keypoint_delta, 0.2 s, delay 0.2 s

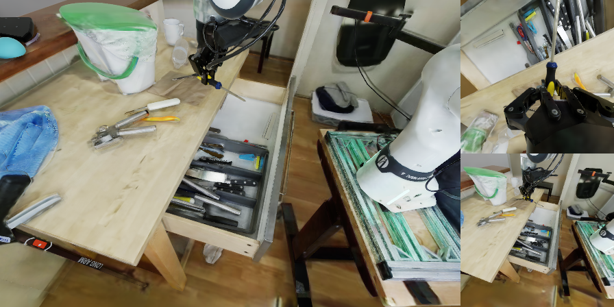R -46 347 600, -6 100 4, -65 -1 -76, 28. Camera 463, 5 76 65, 100 -7 0

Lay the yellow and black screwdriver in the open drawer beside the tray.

R591495606496500484520500545
